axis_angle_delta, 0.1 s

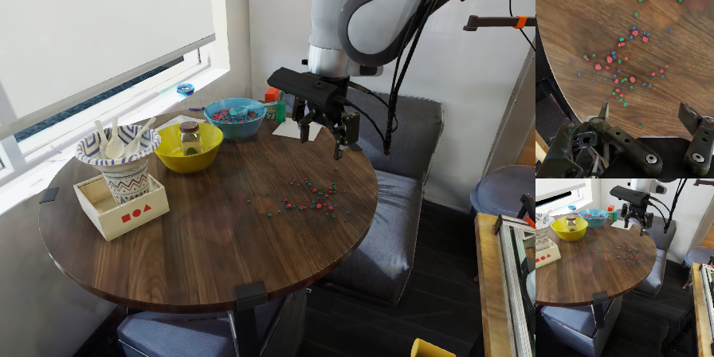R 493 -35 98, 3 2 -100, 92 -39 2, 88. Camera 328 583 465, 35 -75 -57, -91 -42 -1

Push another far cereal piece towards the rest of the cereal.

position: 1.6 -1.2 0.0; rotation: -0.36 0.43 0.83 3.5
